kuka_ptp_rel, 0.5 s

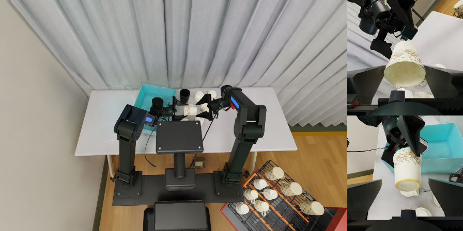R joints -3 117 80 -59 -59 95, 364 -114 213, 1 85 -53, 98 -10 -16, 83. L joints -22 121 52 50 58 -112, 369 -55 196, 17 -97 -18, -62 3 -78, 64. Camera -84 23 993, 47 0 -88, 0 -100 0

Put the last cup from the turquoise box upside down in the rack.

R: PTP_REL {A1 3.38, A2 -0.23, A3 -3.68, A4 9.42, A5 0.02, A6 6.89}
R: GRIP(79.4)
L: GRIP(22.3)
